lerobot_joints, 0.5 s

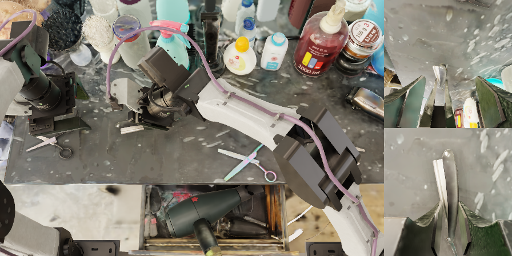R joints 49 131 102 -26 -29 -34, 306 149 48, -4 70 -72, 100 5 -1, 22. L joints 3 98 76 -69 3 -97, 306 282 107, -2 -6 -100, 98 17 -3, 71. Camera 6 4 848, 33 4 -94, 1 -100 -4
{"right_j1.pos": 49.3, "right_j2.pos": 131.1, "right_j3.pos": 102.3, "right_j4.pos": -25.9, "right_j5.pos": -28.8, "right_j6.pos": -33.8, "right_grip.pos": 26, "left_j1.pos": 3.1, "left_j2.pos": 97.7, "left_j3.pos": 75.9, "left_j4.pos": -69.4, "left_j5.pos": 3.5, "left_j6.pos": -96.7, "left_grip.pos": 82}

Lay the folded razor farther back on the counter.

{"right_j1.pos": 49.5, "right_j2.pos": 143.5, "right_j3.pos": 118.4, "right_j4.pos": -25.5, "right_j5.pos": -21.3, "right_j6.pos": -25.7, "right_grip.pos": 0, "left_j1.pos": 10.8, "left_j2.pos": 98.2, "left_j3.pos": 63.8, "left_j4.pos": -55.3, "left_j5.pos": -6.7, "left_j6.pos": -80.7, "left_grip.pos": 68}
